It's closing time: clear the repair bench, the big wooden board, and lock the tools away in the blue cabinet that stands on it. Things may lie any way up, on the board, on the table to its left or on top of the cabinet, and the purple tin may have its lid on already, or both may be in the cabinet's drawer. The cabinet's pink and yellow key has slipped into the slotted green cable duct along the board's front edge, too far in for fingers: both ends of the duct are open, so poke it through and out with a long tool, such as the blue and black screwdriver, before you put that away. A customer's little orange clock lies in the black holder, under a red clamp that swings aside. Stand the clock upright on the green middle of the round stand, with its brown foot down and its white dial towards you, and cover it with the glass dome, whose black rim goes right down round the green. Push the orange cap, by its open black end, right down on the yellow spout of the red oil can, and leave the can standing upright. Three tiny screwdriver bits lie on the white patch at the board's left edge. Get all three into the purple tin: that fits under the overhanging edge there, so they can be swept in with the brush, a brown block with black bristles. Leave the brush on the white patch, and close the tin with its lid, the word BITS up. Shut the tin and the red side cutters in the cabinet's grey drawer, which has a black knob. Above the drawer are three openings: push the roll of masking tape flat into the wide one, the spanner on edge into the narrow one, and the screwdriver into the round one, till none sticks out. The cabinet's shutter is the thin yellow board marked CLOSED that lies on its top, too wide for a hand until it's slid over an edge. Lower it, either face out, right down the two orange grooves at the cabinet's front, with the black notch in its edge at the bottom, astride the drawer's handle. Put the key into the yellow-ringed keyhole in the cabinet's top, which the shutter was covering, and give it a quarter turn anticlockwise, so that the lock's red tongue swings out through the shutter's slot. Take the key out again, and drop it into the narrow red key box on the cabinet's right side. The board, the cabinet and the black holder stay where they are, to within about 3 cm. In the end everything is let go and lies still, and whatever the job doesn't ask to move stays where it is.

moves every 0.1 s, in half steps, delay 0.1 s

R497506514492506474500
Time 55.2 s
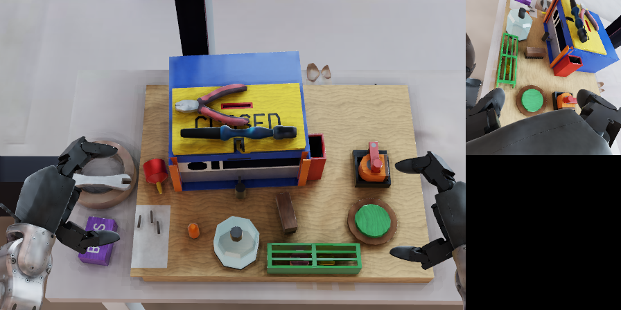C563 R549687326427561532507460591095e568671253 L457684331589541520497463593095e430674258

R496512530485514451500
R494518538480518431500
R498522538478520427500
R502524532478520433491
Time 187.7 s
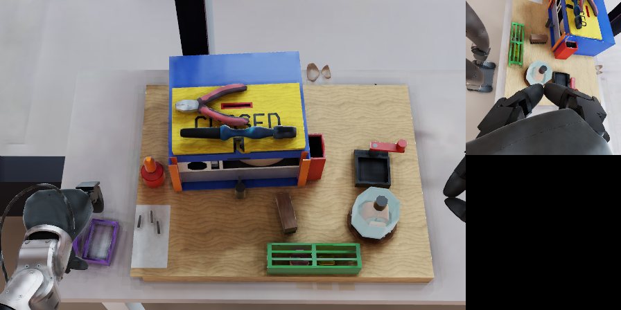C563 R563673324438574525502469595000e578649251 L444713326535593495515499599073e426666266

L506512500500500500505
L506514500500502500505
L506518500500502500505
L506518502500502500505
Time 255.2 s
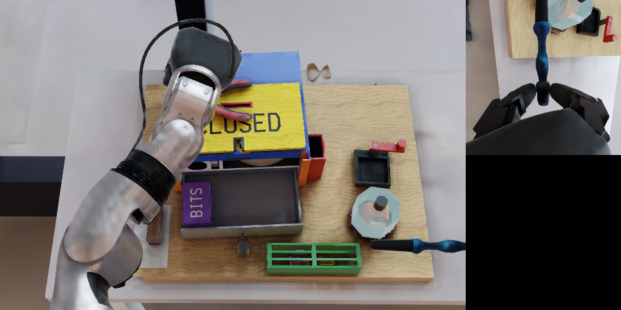C563 R578699316481588544502456590018e578651249 L488676364503600504546495589016e463648301

R514530497506500496490
R512524497506500496490
R510520497506502498490
R508510498
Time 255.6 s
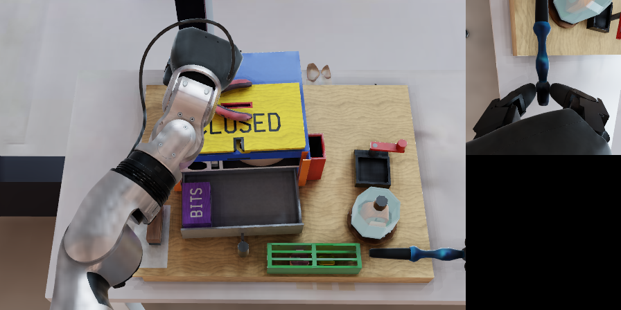C563 R579705316482587547501453588018e576657250 L488676364503600504546495589016e463648301

R506506500
R504506500
R502510500
R502510500
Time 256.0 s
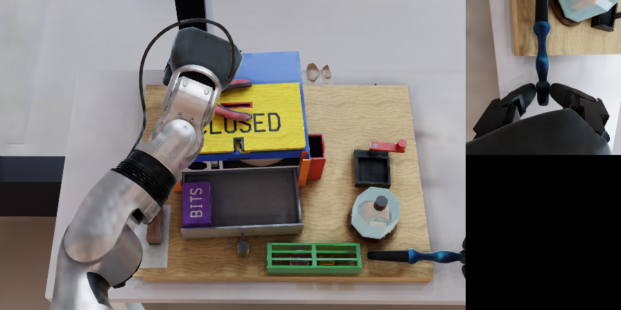C563 R579708316482586547501452588018e575659250 L488676364503600504546495589016e463648301

R502508498
R504504498
R504502498
R504500496
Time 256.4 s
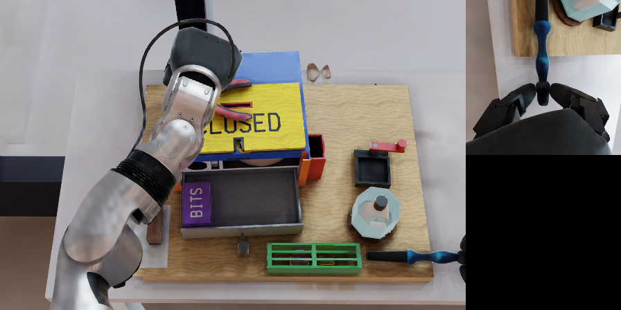C563 R578709316483586548501451587018e575660250 L488676364503600504546495589016e463648301

R504500496
R504500496
R504500496
R504500496
R504498498
